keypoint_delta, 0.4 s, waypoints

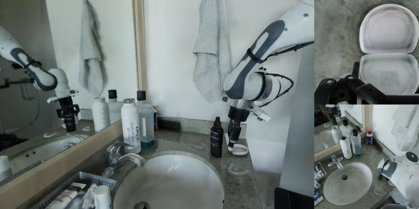R 314 360 685, -16 99 5, -31 0 -95, 80. Camera 402, -1 25 97, 100 3 0

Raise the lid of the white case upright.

R500500500499500488507501515
